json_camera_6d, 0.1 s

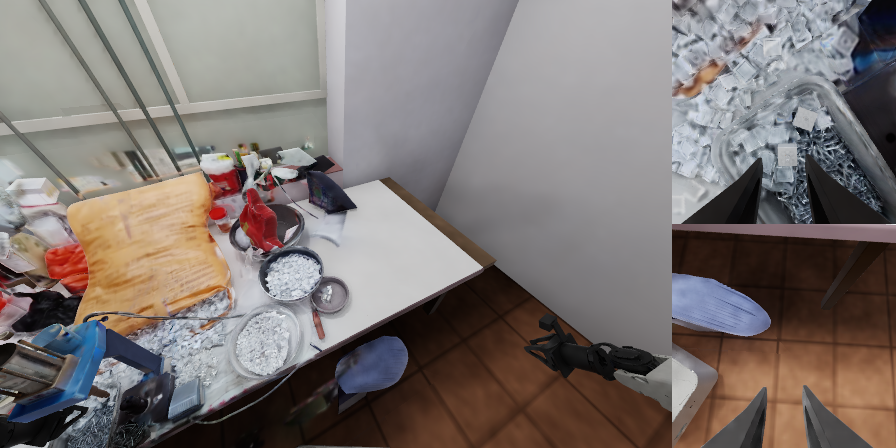R 602 377 652, -25 30 92, 88 -34 35, 29. L -707 511 578, 4 44 90, 99 8 -8, 36. Base. Camera 833, -1 -74 -67
{"right": {"position": [0.602, 0.377, 0.652], "rotation": [-0.412, -0.894, 0.175, 0.876, -0.335, 0.348], "gripper": 0.029}, "left": {"position": [-0.707, 0.511, 0.578], "rotation": [0.102, -0.896, 0.431, 0.994, 0.076, -0.078], "gripper": 0.036}, "base": [0.000, 0.000, 0.000]}

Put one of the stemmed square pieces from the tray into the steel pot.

{"right": {"position": [0.602, 0.377, 0.652], "rotation": [-0.413, -0.894, 0.173, 0.875, -0.337, 0.347], "gripper": 0.030}, "left": {"position": [-0.705, 0.516, 0.580], "rotation": [0.092, -0.899, 0.429, 0.995, 0.068, -0.071], "gripper": 0.037}, "base": [0.000, 0.000, 0.000]}
